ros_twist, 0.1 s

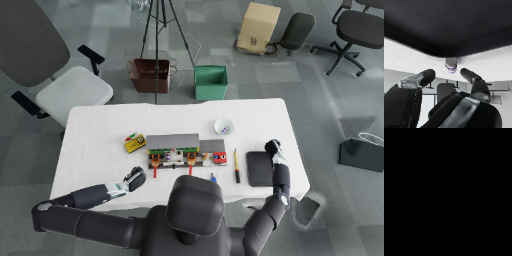R 515 -470 23, 64 -44 -63, 56 83 -1, 39, tips 17 11 127, 21 79 147, 6 39 86, -11 34 83, -29 33 81. L 274 261 150, 80 17 -57, 21 -98 0, 0, tips -34 23 127, -30 58 142, -11 34 85, 6 36 82, 22 39 80. Camera -10 -12 1197, 46 2 -89, 7 -100 2

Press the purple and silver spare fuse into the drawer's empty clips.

right_twist: {linear: {x: 0.006, y: -0.013, z: -0.052}, angular: {x: 0.00, y: 0.00, z: 0.00}}
right_gripper: {position: 0.042}
right_thumb: {thumb_x: 0.000, thumb_y: 0.000, thumb_z: 0.000}
right_index: {index_x: 0.000, index_y: 0.000, index_z: 0.000}
right_middle: {middle_x: 0.000, middle_y: 0.000, middle_z: 0.000}
right_ring: {ring_x: 0.000, ring_y: 0.000, ring_z: 0.000}
right_little: {little_x: 0.000, little_y: 0.000, little_z: 0.000}
left_twist: {linear: {x: 0.000, y: 0.000, z: 0.000}, angular: {x: 0.00, y: 0.00, z: 0.00}}
left_gripper: {position: 0.000}
left_thumb: {thumb_x: 0.000, thumb_y: 0.000, thumb_z: 0.000}
left_index: {index_x: 0.000, index_y: 0.000, index_z: 0.000}
left_middle: {middle_x: 0.000, middle_y: 0.000, middle_z: 0.000}
left_ring: {ring_x: 0.000, ring_y: 0.000, ring_z: 0.000}
left_little: {little_x: 0.000, little_y: 0.000, little_z: 0.000}
